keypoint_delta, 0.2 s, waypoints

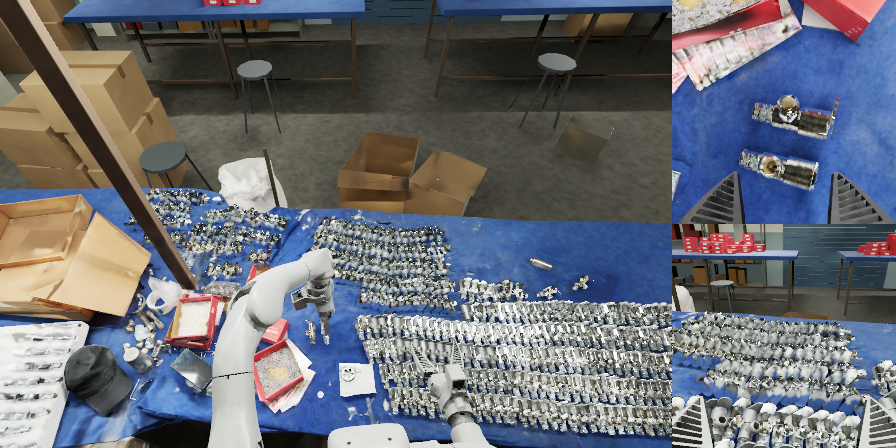R 271 1101 412, -6 36 93, 100 0 7, 119. L -75 1236 544, 2 99 -14, -28 14 95, 70. Camera 1301, -2 77 63, 100 3 0

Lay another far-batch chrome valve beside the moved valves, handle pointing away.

L501475501484498508516504510
